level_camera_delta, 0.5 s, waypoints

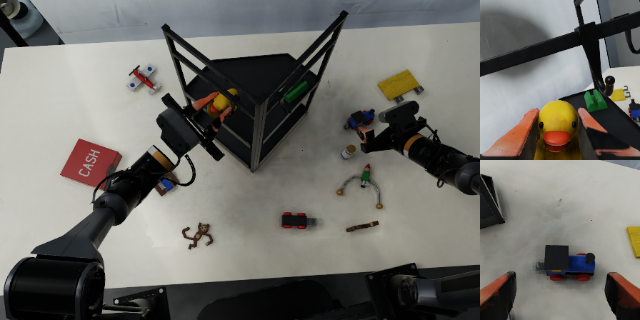R 333 784 353, -30 67 68, 91 -1 41, 83. L -45 613 319, 73 -5 68, 67 29 -69, 33. Camera 874, -1 95 31, 100 1 0

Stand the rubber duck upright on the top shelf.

R494502500500497502501 L513520541480493484489
